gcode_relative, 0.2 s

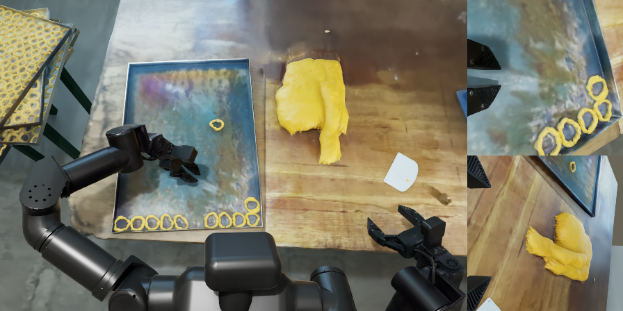R 268 -439 192, 74 33 -58, 40 -92 -1, 103. L 397 159 49, -14 -47 -87, -96 28 0, 20. Camera 37 13 1165, 37 1 -93, 5 -100 1

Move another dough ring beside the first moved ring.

T2 G91 G1 X-49.0 Y10.3 Z0.6 A0.0 B0.1 C-7.3 S20.4
